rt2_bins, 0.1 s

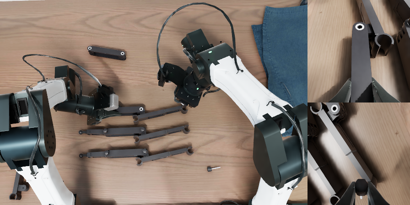R 333 -43 94, -5 38 -92, 91 -37 -20, 13. L 321 145 25, 1 -81 -59, -100 -2 1, 19. Camera 30 19 907, 34 1 -94, -2 -100 -2

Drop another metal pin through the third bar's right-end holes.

0 126 134 128 139 124 133 231 128 128 128 128 128 128 223
